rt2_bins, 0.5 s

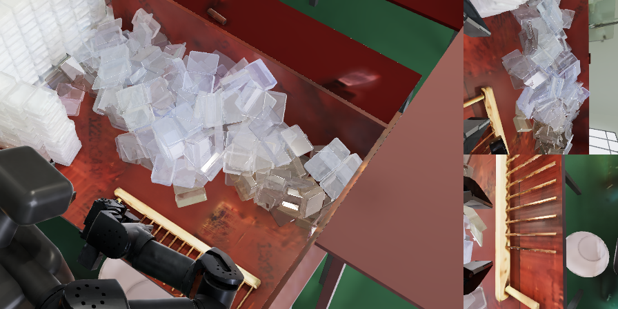R 303 36 86, 52 7 -85, -14 99 0, 76. L 248 233 152, 94 -14 -31, -15 -99 -1, 107. Camera -42 -631 1457, 41 38 -83, 69 -73 0

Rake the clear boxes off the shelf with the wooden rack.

0 128 128 129 128 128 128 75 128 128 128 128 128 128 0
